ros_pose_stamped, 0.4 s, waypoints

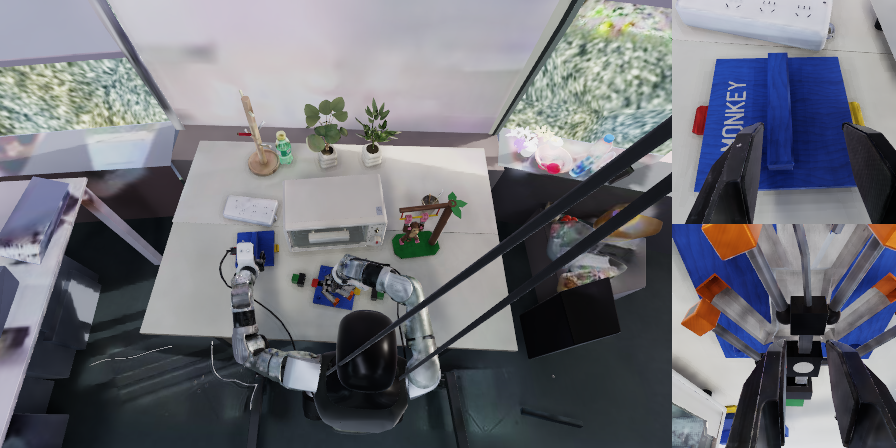R 286 84 54, 3 28 -96, -99 13 0, 20. L 368 337 70, 82 6 -57, 8 -100 1, 42. Camera -84 47 1137, 47 3 -88, 5 -100 -1
right_pose: {position: {x: 0.2865, y: 0.0839, z: 0.0543}, orientation: {x: -0.651, y: 0.745, z: 0.096, w: 0.107}}
right_gripper: {position: 0.0198}
left_pose: {position: {x: 0.3684, y: 0.3374, z: 0.0696}, orientation: {x: -0.886, y: -0.038, z: -0.462, w: 0.013}}
left_gripper: {position: 0.0416}

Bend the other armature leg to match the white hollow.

right_pose: {position: {x: 0.2880, y: 0.0830, z: 0.0540}, orientation: {x: -0.649, y: 0.747, z: 0.096, w: 0.108}}
right_gripper: {position: 0.0000}
left_pose: {position: {x: 0.3712, y: 0.3501, z: 0.0723}, orientation: {x: -0.889, y: -0.055, z: -0.453, w: 0.024}}
left_gripper: {position: 0.0419}
